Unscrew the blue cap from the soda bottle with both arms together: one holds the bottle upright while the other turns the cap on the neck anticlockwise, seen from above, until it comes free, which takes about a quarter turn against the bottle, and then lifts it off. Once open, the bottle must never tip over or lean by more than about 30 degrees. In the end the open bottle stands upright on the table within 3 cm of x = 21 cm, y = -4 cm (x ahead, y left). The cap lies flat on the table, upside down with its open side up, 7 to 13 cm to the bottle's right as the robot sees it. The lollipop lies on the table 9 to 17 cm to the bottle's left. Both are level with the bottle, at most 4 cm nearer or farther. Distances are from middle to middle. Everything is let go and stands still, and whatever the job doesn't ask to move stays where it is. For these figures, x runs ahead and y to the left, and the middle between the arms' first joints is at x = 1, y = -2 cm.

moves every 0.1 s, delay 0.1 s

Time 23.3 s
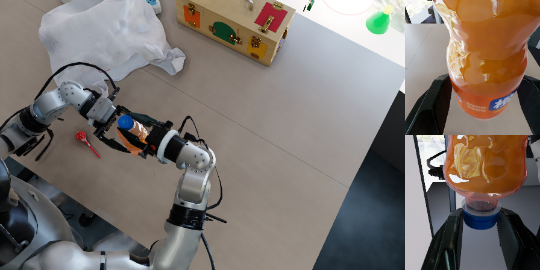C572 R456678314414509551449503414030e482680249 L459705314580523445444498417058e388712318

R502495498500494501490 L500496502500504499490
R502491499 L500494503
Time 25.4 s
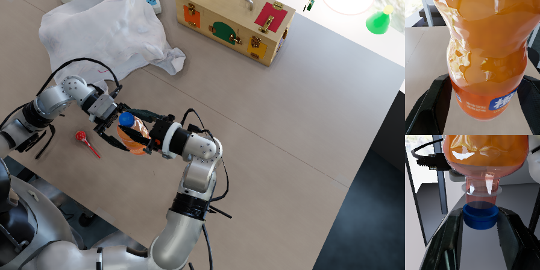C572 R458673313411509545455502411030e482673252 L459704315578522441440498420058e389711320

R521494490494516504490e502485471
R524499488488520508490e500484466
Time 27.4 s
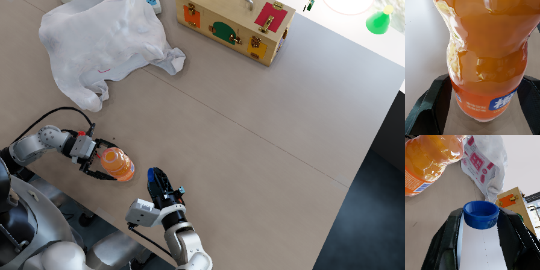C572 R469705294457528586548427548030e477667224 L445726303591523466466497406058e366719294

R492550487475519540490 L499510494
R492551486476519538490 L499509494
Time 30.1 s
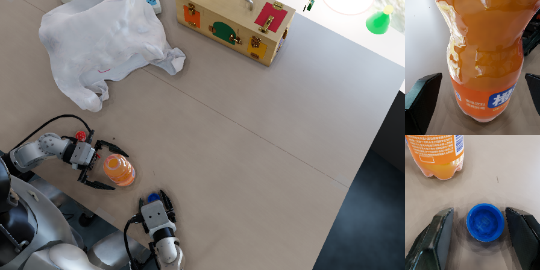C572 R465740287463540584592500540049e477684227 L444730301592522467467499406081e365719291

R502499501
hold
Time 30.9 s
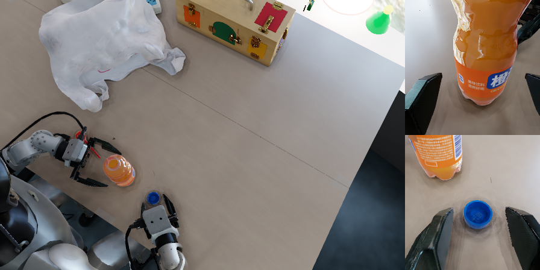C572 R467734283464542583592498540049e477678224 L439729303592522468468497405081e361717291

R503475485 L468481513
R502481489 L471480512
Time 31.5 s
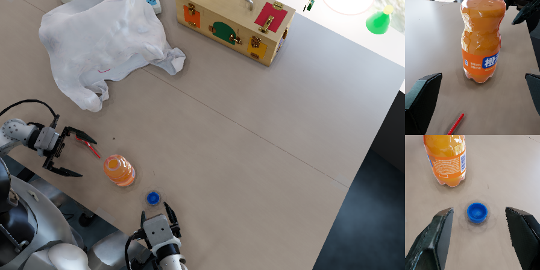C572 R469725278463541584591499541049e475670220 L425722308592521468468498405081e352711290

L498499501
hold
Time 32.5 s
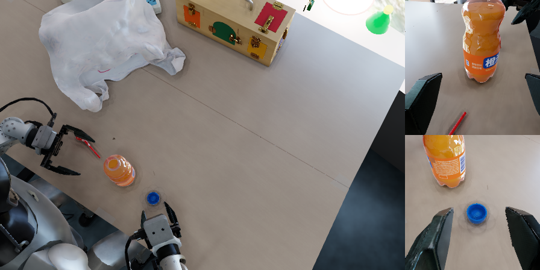C572 R469725278463540584591499540049e475670220 L425721308592521468467499406081e351711290

hold
hold
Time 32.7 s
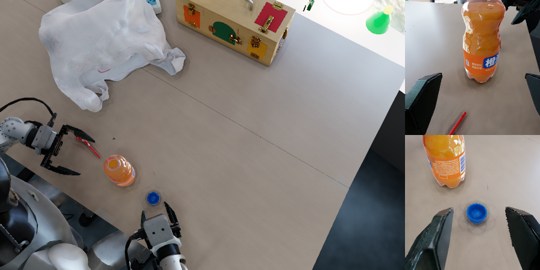C572 R469725278463540584591499540049e475670220 L425721308592521468467499406081e351711290

hold
hold
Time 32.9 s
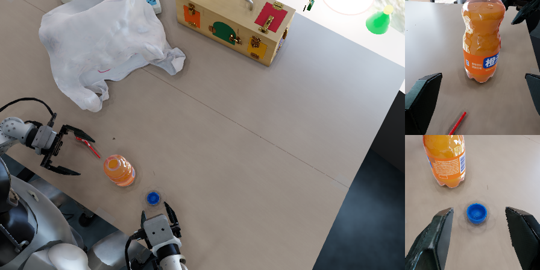C572 R469725278463540584591499540049e475670220 L425721308592521468467499406081e351711290

hold
hold
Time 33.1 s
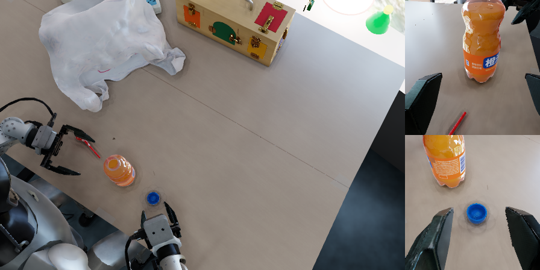C572 R469725278463540584591499540049e475670220 L425721308592521468467499406081e351711290

hold
hold
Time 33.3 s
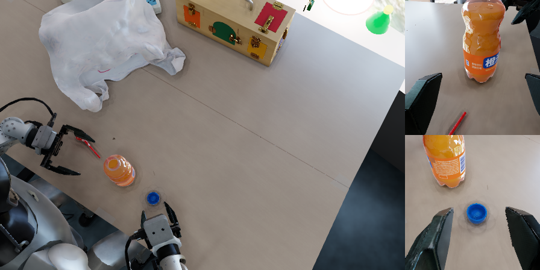C572 R469725278463540584591499540049e475670220 L425721308592521468467499406081e351711290

done
